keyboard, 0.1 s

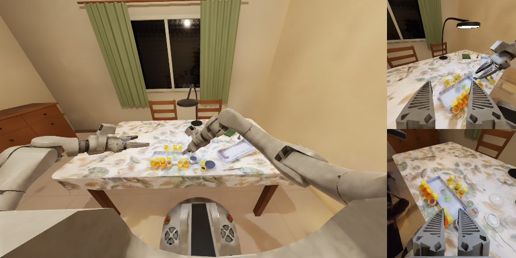R -62 485 553, -47 79 40, 63 -2 77, 43. L -319 374 531, 56 42 71, 79 0 -62, 119. Base. Camera 594, -1 49 87, 100 2 0

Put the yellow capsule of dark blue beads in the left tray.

R> d12 f2 s8 e2
